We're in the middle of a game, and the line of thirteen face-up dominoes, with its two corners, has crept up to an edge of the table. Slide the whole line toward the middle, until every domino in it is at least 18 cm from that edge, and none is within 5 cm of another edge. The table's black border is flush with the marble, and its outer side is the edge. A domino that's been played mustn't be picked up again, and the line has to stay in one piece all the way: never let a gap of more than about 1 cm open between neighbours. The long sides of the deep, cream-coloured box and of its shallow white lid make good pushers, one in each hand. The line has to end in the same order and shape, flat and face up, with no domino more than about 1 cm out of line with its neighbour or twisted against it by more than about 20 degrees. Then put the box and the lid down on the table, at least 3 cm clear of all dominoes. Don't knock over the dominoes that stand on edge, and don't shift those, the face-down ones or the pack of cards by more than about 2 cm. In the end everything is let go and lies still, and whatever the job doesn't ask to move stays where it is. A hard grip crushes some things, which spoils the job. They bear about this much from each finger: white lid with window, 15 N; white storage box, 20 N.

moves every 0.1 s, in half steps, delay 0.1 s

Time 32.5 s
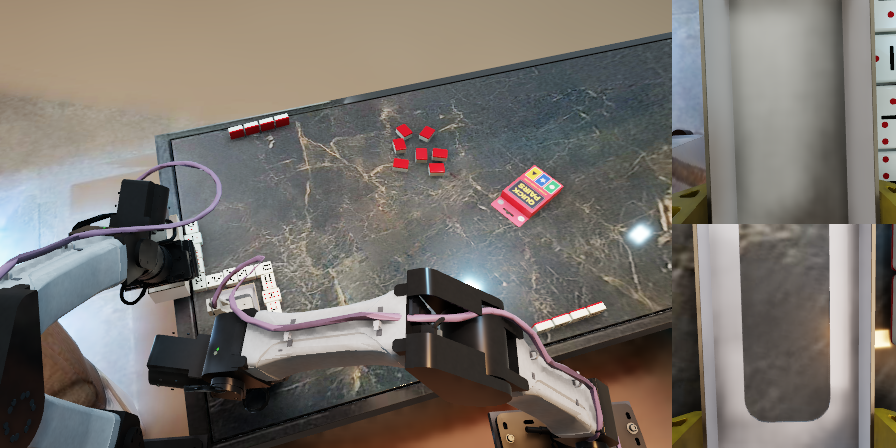C557 R467697312492593535596498527062 L428694349490592539597500525058

R548496514 L539492518
R553494517 L544492521
R557494516 L546492521
R556494514 L543492517
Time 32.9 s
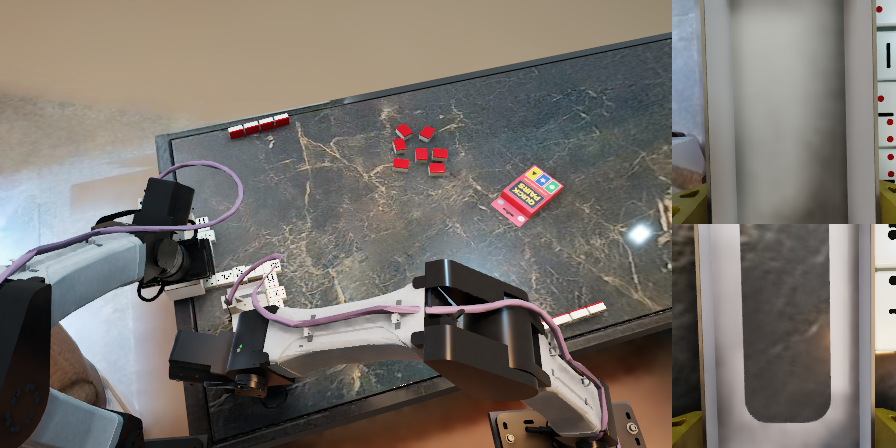C557 R472697313490593536596500528062 L435694351490591539597500525058

R552494511 L536492515
R547494508 L529492512
R534494505 L516492509
R531492503 L514492507
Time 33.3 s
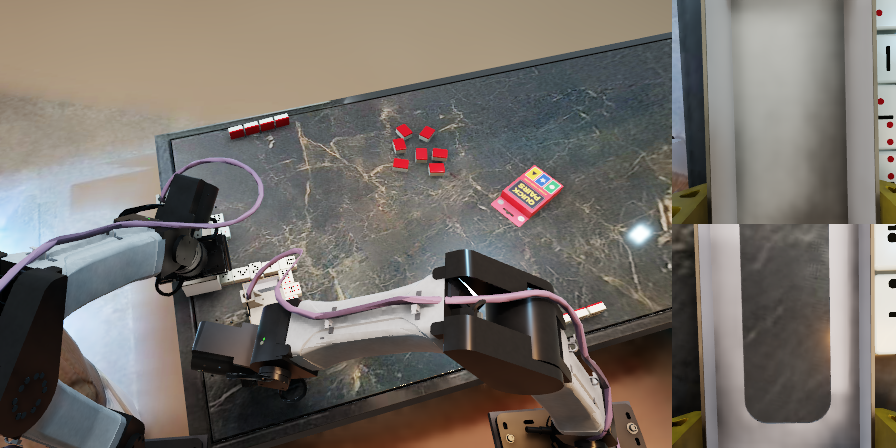C557 R478697316490592537596500527062 L441694353490591540597499525058

R531492501 L514492507
R535492502 L518492508
R535492502495500497500 L518492508
R533492503 L516492509
